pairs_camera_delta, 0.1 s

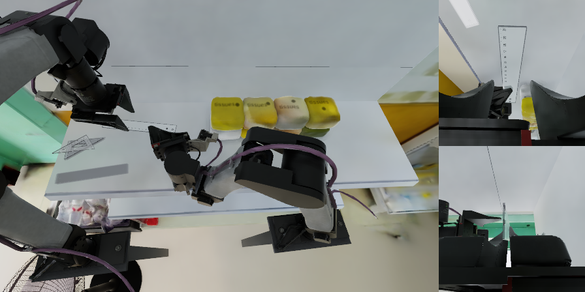R -187 -49 572, -37 -83 42, -4 47 88, 2. L -256 -74 547, -4 44 90, 6 -90 44, 58. Camera 618, 5 -46 -88

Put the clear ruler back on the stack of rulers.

R: position x=+0 y=+0 z=+0 rotation rx=+0.0 ry=+0.0 rz=-0.1 grip=-2 | L: position x=+0 y=+12 z=+17 rotation rx=-1.8 ry=+0.3 rz=+0.8 grip=-1
